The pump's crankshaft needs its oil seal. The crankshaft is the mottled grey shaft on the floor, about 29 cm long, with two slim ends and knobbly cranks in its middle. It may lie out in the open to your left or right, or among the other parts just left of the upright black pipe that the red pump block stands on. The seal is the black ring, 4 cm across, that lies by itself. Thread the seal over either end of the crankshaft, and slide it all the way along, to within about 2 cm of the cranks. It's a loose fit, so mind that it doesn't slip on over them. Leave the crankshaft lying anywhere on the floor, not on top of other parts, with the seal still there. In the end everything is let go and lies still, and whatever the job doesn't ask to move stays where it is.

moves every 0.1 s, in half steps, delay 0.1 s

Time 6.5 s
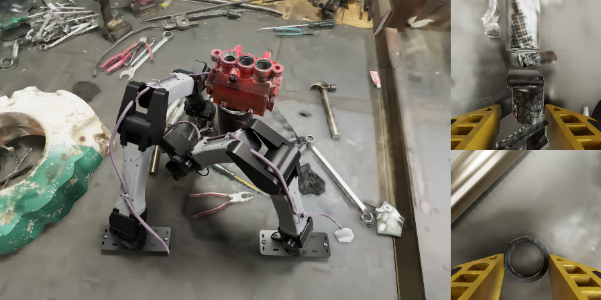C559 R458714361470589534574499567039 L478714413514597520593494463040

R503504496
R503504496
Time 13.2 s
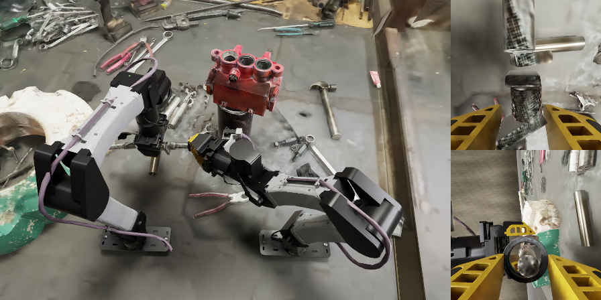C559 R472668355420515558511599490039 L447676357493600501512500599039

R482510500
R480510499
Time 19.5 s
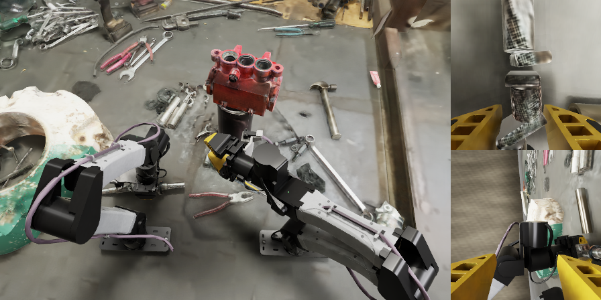C559 R485658346420515558510599489058 L434711340478598500496499600038

L484512484495500509490
L484512484495500509490
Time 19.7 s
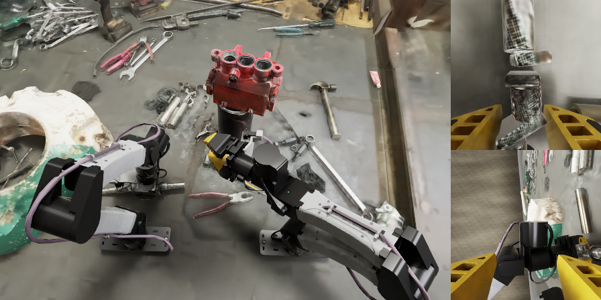C559 R485658346420515558511599489058 L434712340478598501496498600038

L488508487495500507490
L491506493497500504490
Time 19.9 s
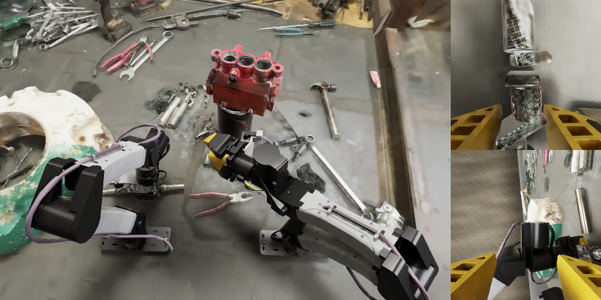C559 R485658346420515558511599489058 L433713339476597499496500600038

L496502497
hold
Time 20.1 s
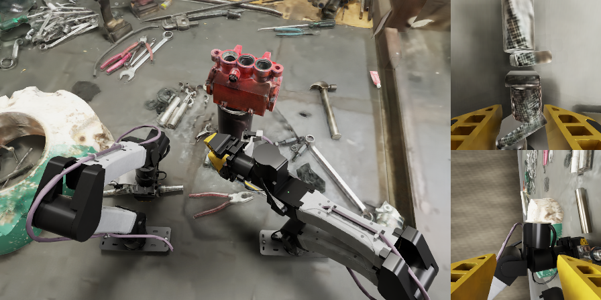C559 R485658346420515558511599489058 L433713338475597499496500600038

hold
hold
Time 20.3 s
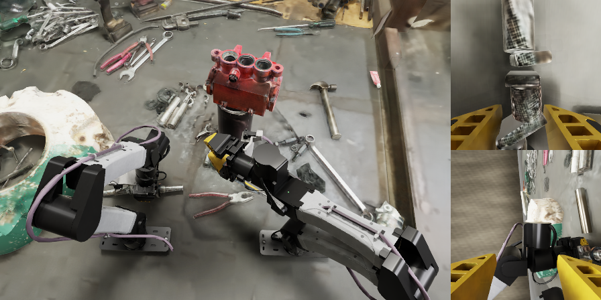C559 R485658346420515558511599489058 L433713338475597499496500600038

hold
L500502500
L500504500
L500506500
L500506500
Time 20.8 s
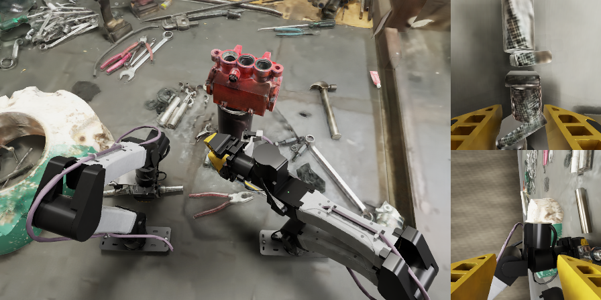C559 R485658346420515558511599489058 L433713338475597499496500600038

L500506498500500500514
L499506496498500500514
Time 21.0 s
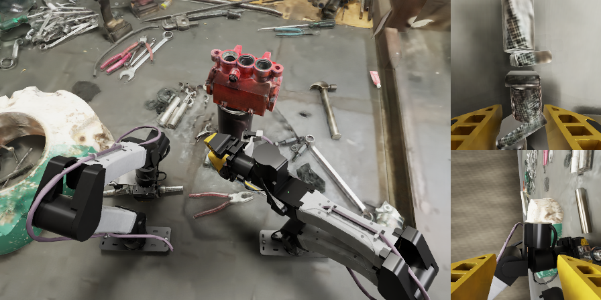C559 R485658346420515558511599489058 L432713339474596499496500600045

L499506496498500500513
L507508493
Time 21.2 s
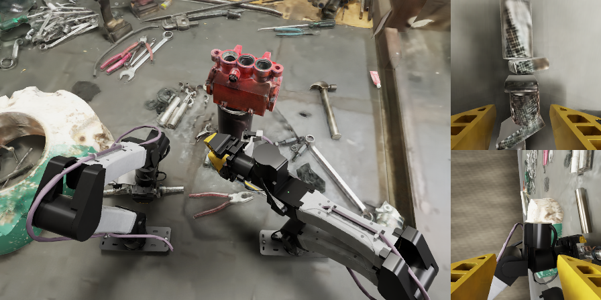C559 R485658346420515558511599489058 L431713339471596500496499600051

L511510493495498493500
L513510492495498493500
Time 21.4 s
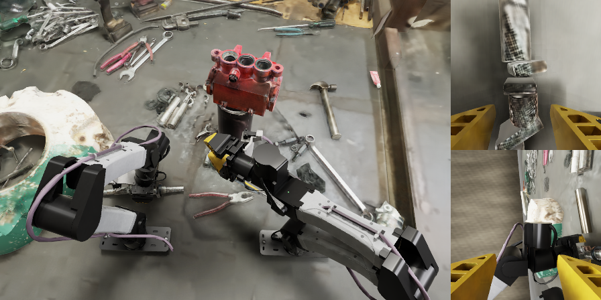C559 R485658346420515558511599489058 L431713339471596501496498600051

L511508491495500493500
L509506491495500493500
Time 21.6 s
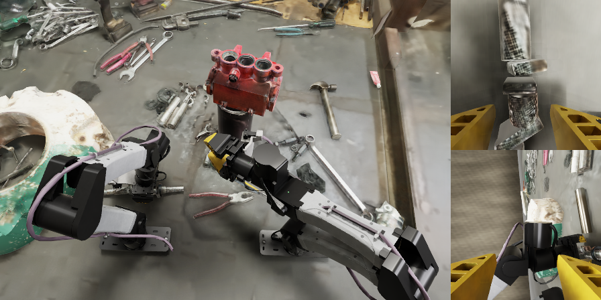C559 R485658346420515558511599489058 L431713339472596500496499600051

L507494493497500494500
L505482493
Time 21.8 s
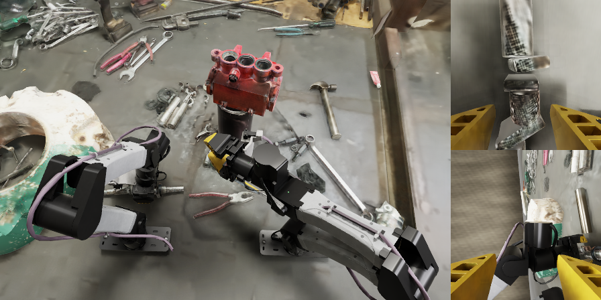C559 R485658346420515558511599489058 L432713339474597499496500600051

L504450499
L507420507503500494500
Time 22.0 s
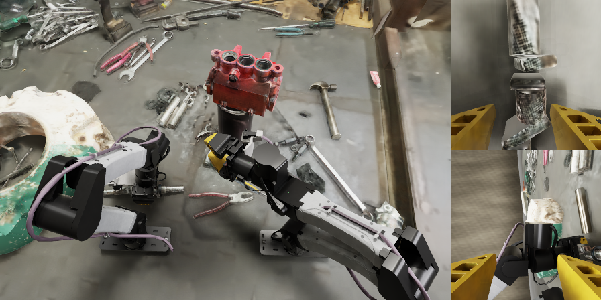C559 R485658346420515558511599489058 L432711337474596496496503600052

L520404516507500479500
L530404516508500467500
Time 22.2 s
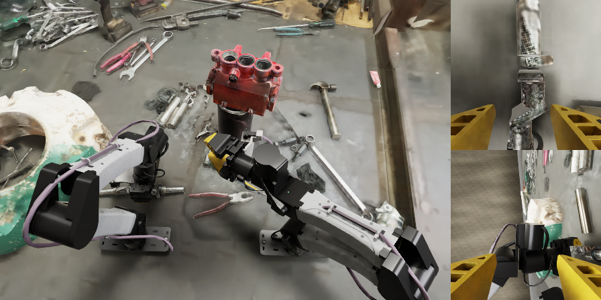C559 R485658346420515558511599489058 L433704337476597496495503600052

L538410517507502457500
L544414515506504451500
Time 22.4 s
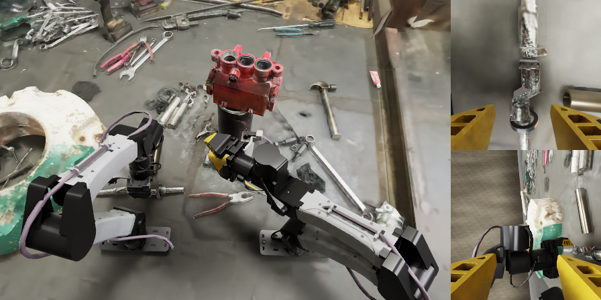C559 R485658346420515558511599489058 L435696338486599497494502600052

L542428511504506455500
L539438509505508459500
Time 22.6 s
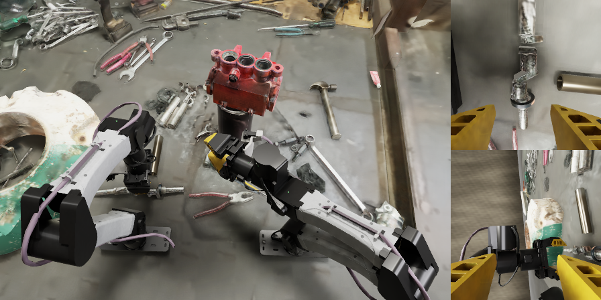C559 R485658346420515558511599489058 L438690338497600497493502600052

L527460507505508473500
L517474506504506483500
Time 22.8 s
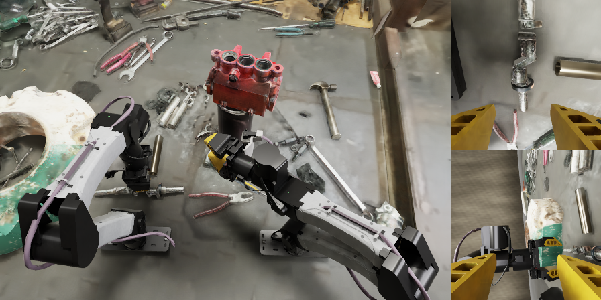C559 R485658346420515558511599489058 L440687339505600497494503600052

L508484503505504491500
L504486503503502496500
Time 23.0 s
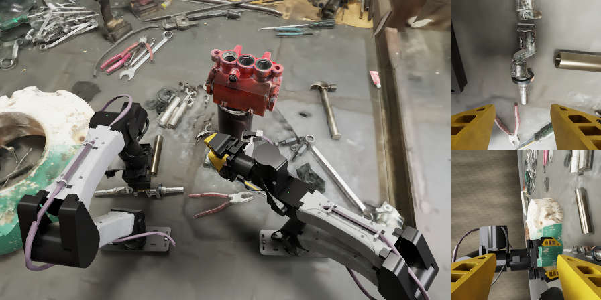C559 R485658346420515558511599489058 L441687339507600497495503600052

L502486504
L501486504
